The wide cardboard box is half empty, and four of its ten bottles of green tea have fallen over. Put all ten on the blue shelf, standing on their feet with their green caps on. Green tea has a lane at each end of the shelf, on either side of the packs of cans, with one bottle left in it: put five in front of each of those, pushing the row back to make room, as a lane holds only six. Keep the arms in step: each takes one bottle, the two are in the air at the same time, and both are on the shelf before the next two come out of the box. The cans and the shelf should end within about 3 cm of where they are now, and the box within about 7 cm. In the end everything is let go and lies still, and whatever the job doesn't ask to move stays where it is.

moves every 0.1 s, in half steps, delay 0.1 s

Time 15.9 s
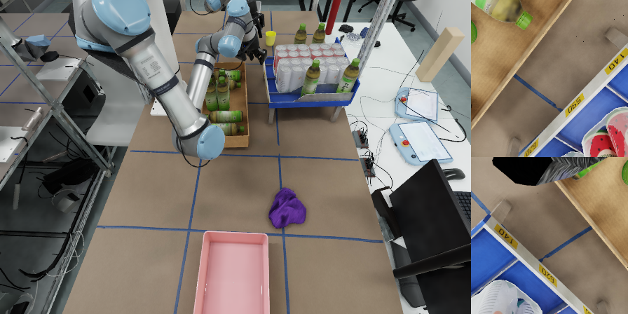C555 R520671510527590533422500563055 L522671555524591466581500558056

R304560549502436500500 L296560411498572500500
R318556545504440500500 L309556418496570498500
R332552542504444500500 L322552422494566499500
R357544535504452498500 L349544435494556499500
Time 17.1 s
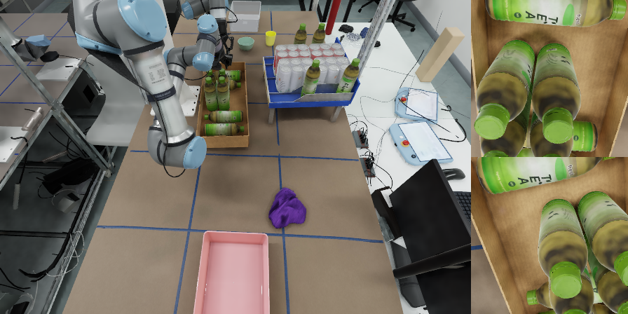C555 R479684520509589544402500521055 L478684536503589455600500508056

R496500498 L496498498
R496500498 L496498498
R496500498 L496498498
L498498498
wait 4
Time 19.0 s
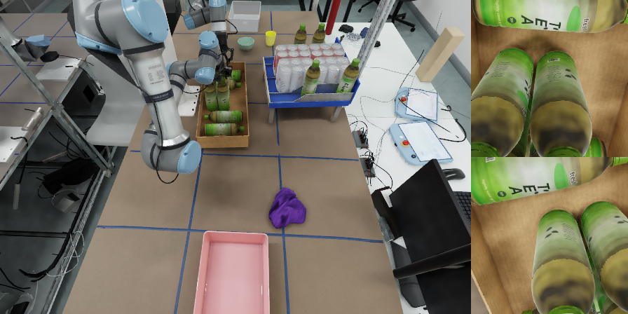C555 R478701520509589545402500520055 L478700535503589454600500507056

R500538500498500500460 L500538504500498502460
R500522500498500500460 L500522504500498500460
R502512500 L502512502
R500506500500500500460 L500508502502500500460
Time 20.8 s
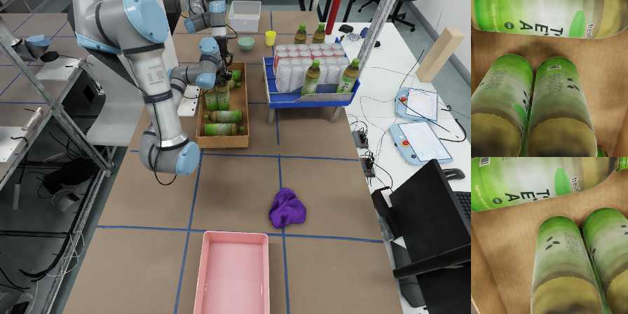C555 R478705520509589544402500520043 L478705536503589455600500507043

R532350484500512500490 L532350529500490500490
R551330474498520500490 L548330553502482500490
R580336458498534500490 L577338588502466500490
R603348448496546500490 L598350617504454502490
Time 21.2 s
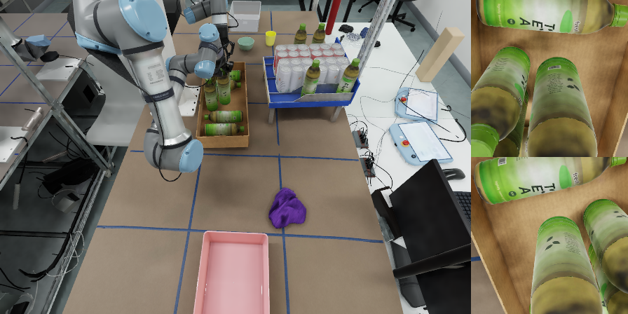C555 R481689518511589544403500524043 L481689538505589455599500510043

R622366437498554500490 L617368637502444500490
R633378432498560500490 L627380652502438500490
R649390428500564500490 L641394655500436500490
R660398425502564498490 L653402651498436498490
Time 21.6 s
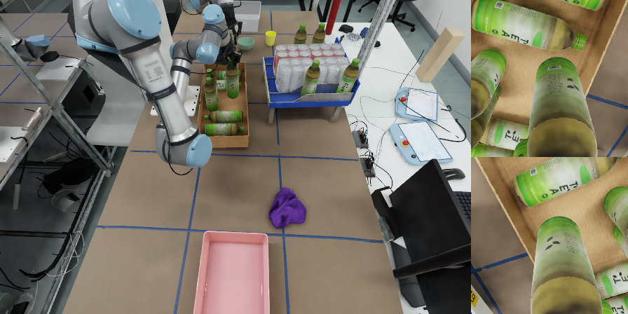C555 R494673511519590539410500543043 L494672553514590458595500531043

R667420426504560498490 L662422630498440498490
R671440428504554498490 L670440609496444498490
R658460437504546498490 L659460582496454498490
R645474445504538498490 L648478561496462498490
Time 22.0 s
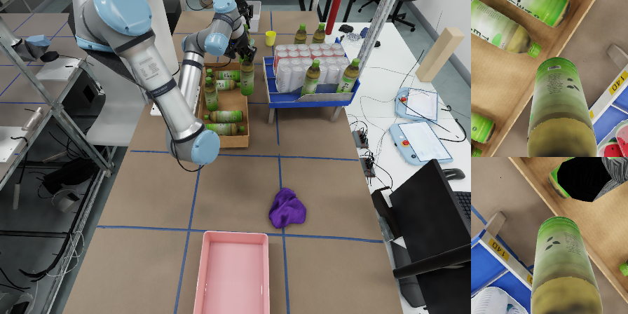C555 R514663502529590534423500564043 L513662569524589462585500553043

R614484458504528498490 L620488542498472498490
R589488469502520498490 L594492529498480498490
R560492481502512498490 L562494517498488498490
R537494490502508498490 L537496510498492498490
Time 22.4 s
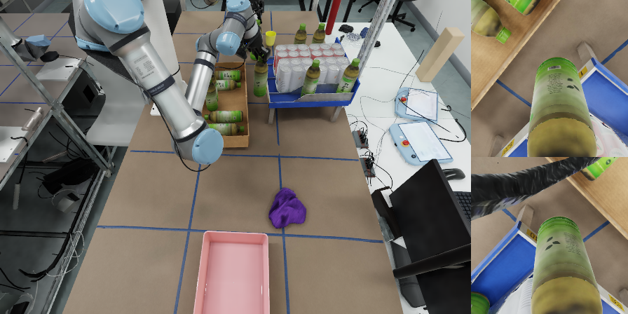C555 R528661497534589531432500574043 L528661575529589465577500564043

R522494495 L521498506
R512496499 L512498503
R508496499 L506498501
R506496499 L506498501
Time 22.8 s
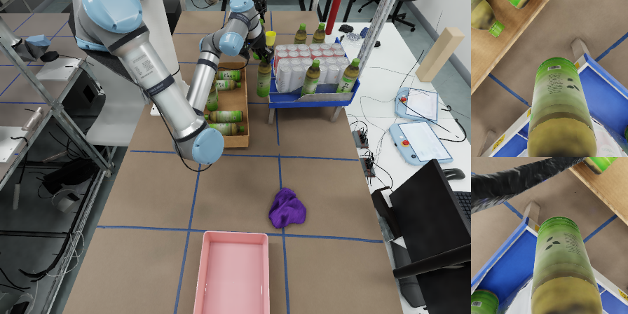C555 R531661496535589530434500575043 L531660576530588465576500565043

R506496499 L504498502
R504496500 L504498502
R504496500 L504498502
R502496500 L504498502
L504498502
L504498502
hold
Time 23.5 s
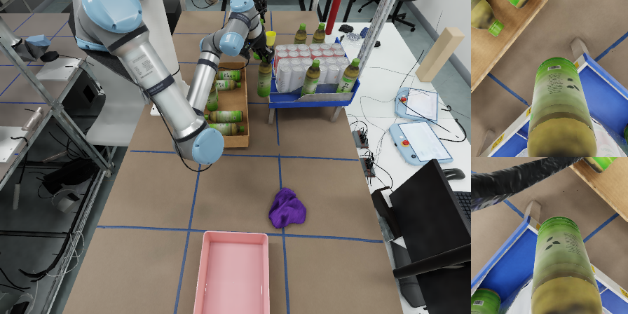C555 R531661496535589530434500576043 L531660576531588465575500566043

hold
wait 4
R520504500 L518502500
R540506497498500502490 L538506502
R580512497498504504490 L579508503500494502490
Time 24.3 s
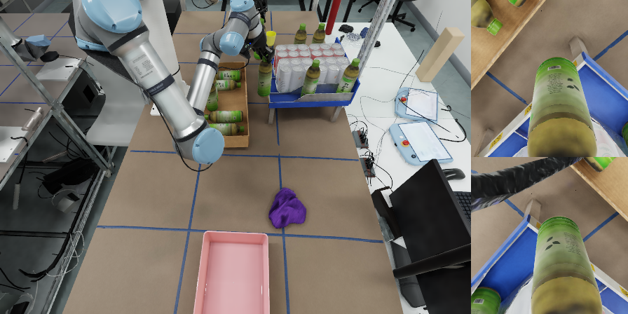C555 R532660496535589530435500576043 L532660576531588465575500566043

R614514495498506504490 L613510503500488504490
R653514496500516504490 L649510503500476504490
R679512497500524502490 L678510503500464502490
R681512497500526502490 L680510503500460502490
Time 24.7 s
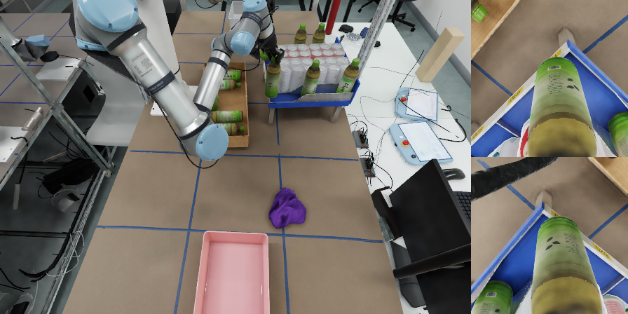C555 R544662495535589529437500577043 L544661576532589466572501570043

R675512498500528500490 L674512504500460500490
R639524498500522500490 L637522502500476500490
R606536498500516500490 L605534502500494500490
R570542498500510500490 L569540502
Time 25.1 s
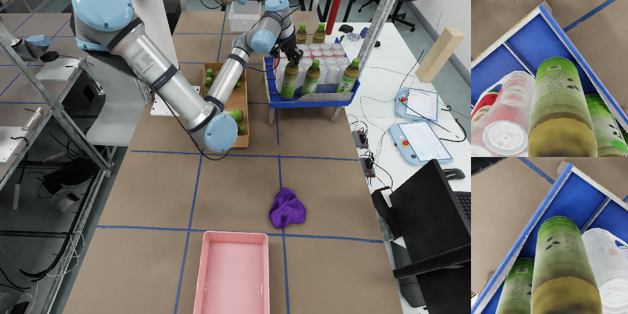C555 R564664495537589525445499584043 L564663577536589472561501579043

R544544499 L542542501500508500490
R524532499500502500514 L522532501500506500514
R512522501500502500513 L512520501500504500513
R504514504500500500513 L504512502500502500513
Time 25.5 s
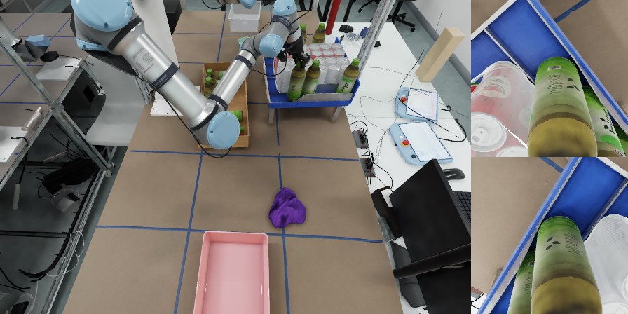C555 R571668495538589524448499586043 L571667576536589471562501578043

R500510502500500500513 L500508502500502500513
R500508502500500500512 L498506502500500500509
R498508502 L498506502
R498508500 L498506502
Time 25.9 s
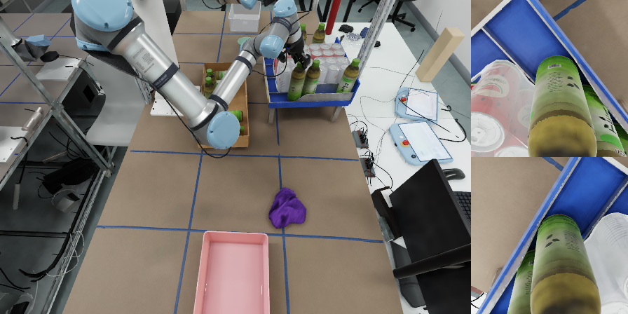C555 R572668495539589524448499586056 L572668576536589470563501578056

R498508500 L498506502
R498508500 L498506502
R498508500 L498506500
R498508500 L498506500
R498508500
R500506500
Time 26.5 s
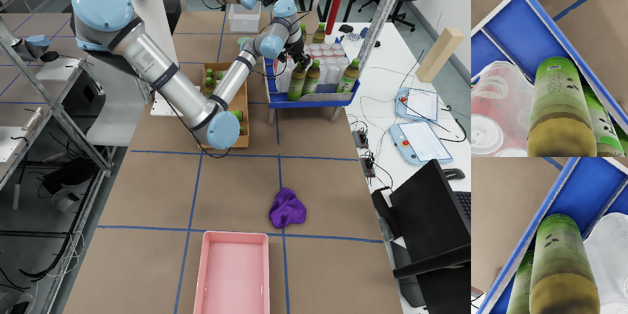C555 R572669495539589524448499586055 L571669577536589471562501578056

R500504498
hold
hold
hold
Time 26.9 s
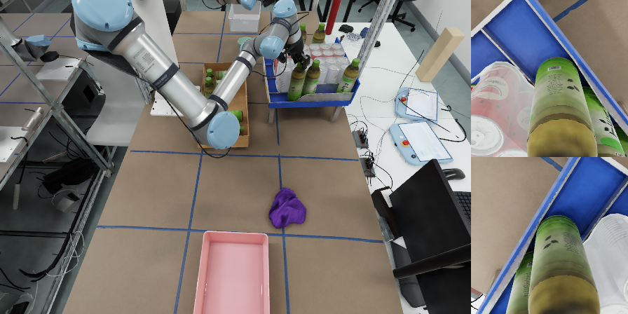C555 R572669495538589524448499586055 L571669577536589471562501578056

R487486493 L487484508
R475470489 L475470513
R440448485 L444448519
R413430480500498500500 L418430524502502500500
R371446497500494500500 L381446500502506500500
R335468515498490500500 L352468475502508502500
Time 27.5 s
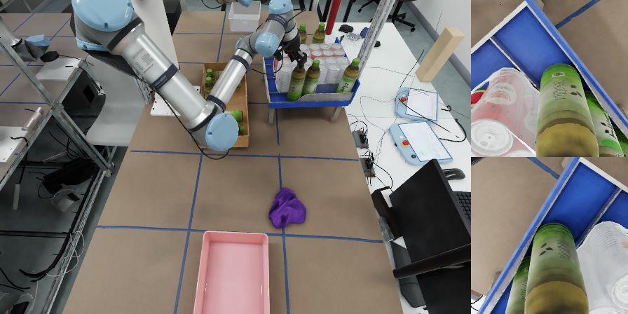C555 R566665494538589524448499586055 L566664578536589471563501578056

R309494534498484502500 L327494450502514502500
R290514547498480502500 L311514432502516502500
R285528553498474502500 L301528421502524502500
R281536556498468502500 L295536415502530502500
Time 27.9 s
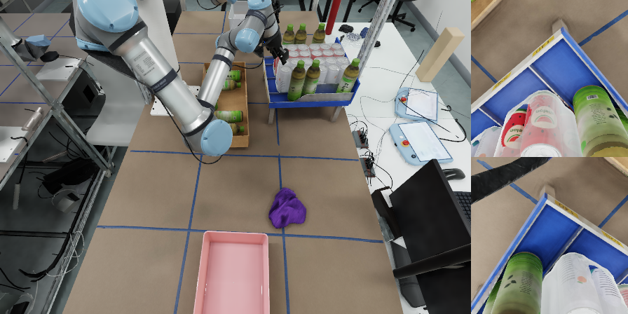C555 R544663497536590525443499582055 L547662573534589470566500575056

R285542555498460502500 L293542414502538502500
R289546555498454502500 L292546412502546502500
R295548554498448502500 L292550412502552502500
R299550554498444502500 L292552410502556502500
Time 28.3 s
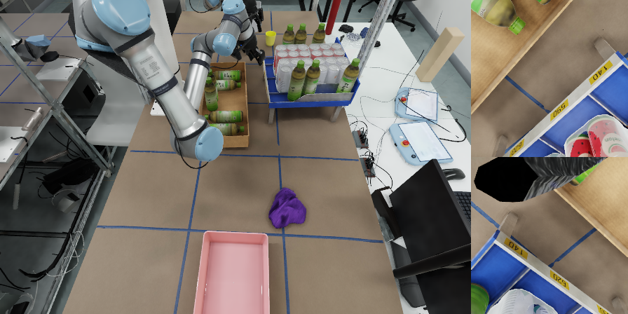C555 R519668504531590530431499573055 L522668563528590466577500564056

R303550553500442500500 L292554410502560502500
R305552553500442500500 L290554410500560502500
R307550553502440498500 L292554412500560500500
R309550551504442498500 L295554413498560500500
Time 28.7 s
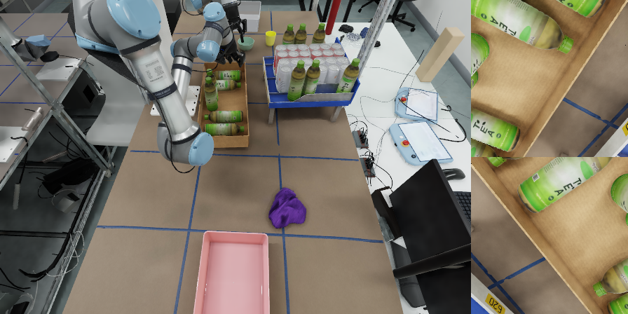C555 R495675511522591536416499555055 L497675551519590462590500544056

R322546547504446498500 L311548419496556498500
R336542543506450497500 L326544426494552499500
R363534536504458498500 L356534438494544499500
R387528531504464498500 L379528448496536498500
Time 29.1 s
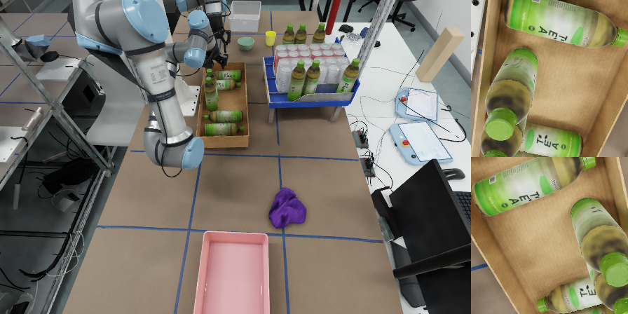C555 R473681517514590541406499534055 L474681542509590457598501522056

R418520522504474498500 L411520462496526498500
R444514517504482498500 L438514473498518498500
R465506510502490500500 L462508482498512498500
R481502506502494500500 L479504488498508500500
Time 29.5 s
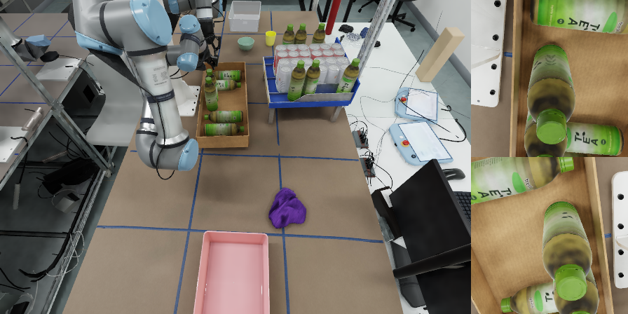C555 R462684520510589544403500522055 L462684537504589455600500510056

R490500503 L489500493
R496498502 L496498496
hold
hold
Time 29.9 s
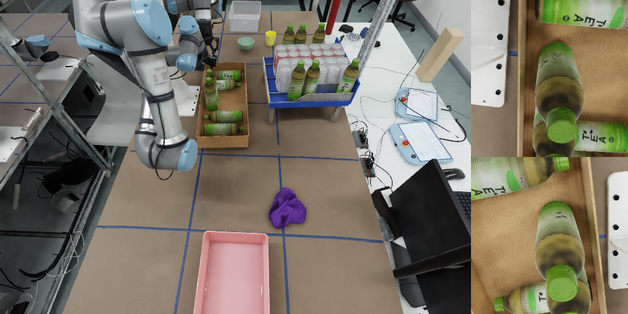C555 R460685520509589544402500521055 L460685536503589455600500507056

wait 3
R500518500 L502520498
R502540500 L502542498
R502570500 L502572500
R504596500 L502596500
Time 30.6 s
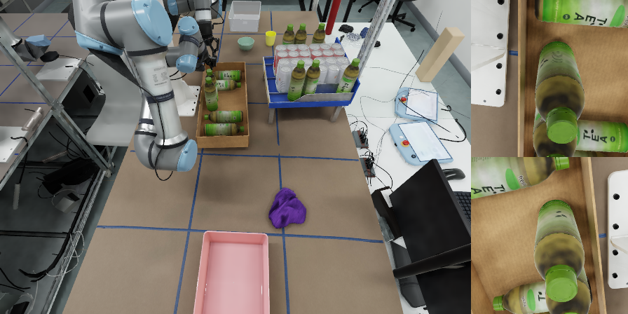C555 R460686520509589545402500520055 L460686535503589454600501507056

R504606498 L500606502
R502610498 L500610502
R502596498 L500596502
R500584498 L498584502
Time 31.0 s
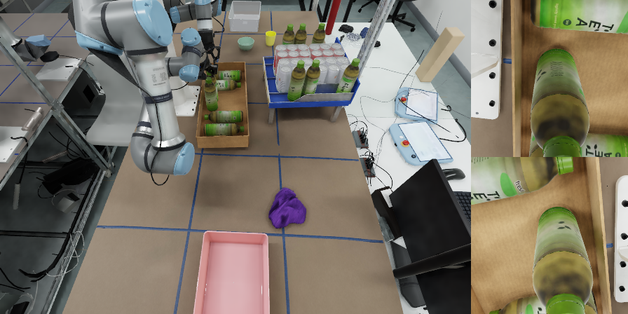C555 R461698521509589545402500520055 L461698535503589454600500507056

R500558498500500500460 L498558502502498500460
R500538498500500500460 L498538502502498500460
R500522498500500500460 L498522502502498500460
R500512498 L498512500
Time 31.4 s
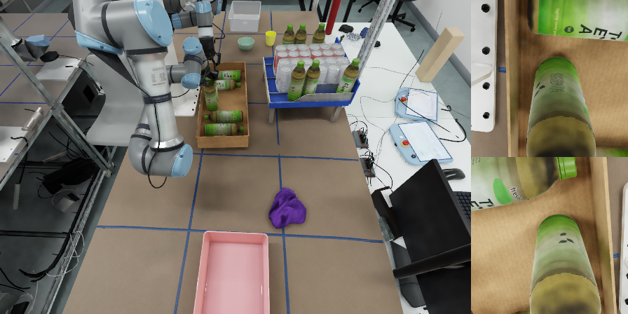C555 R461705521509589545402500520050 L461705535503589455600500507050

R500508498498500500460 L498508502500500500460
R500508496498502500460 L498508502500500500460
R500508496498502500460 L496508504502500500460
R500508496 L496508504
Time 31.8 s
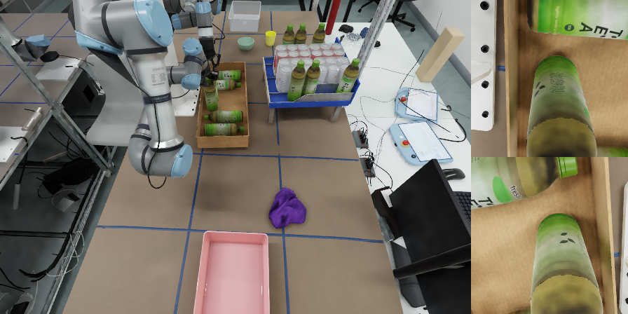C555 R461705521509589546402500520043 L461705535503589454600500507043

R500508496 L496508504
R499508494 L496508504
R499508494 L499508506
R499508494 L499508506
R499508494 L499508506
R499508494 L499508506
R499508494 L499508506
R501488494 L499488506
R501468492 L501468508
R505428489 L505428509
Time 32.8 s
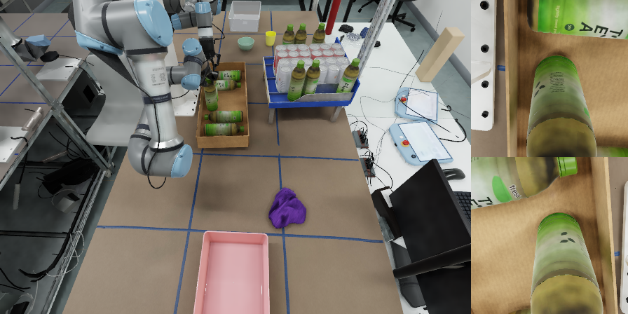C555 R461705521509589545402500521043 L461705535504589454600500507043

R509388491 L509386509
R537352486500508500490 L533350522498494500490
R562332477498514500490 L557332542500486500490
R599342466498526500490 L593344570500474500490
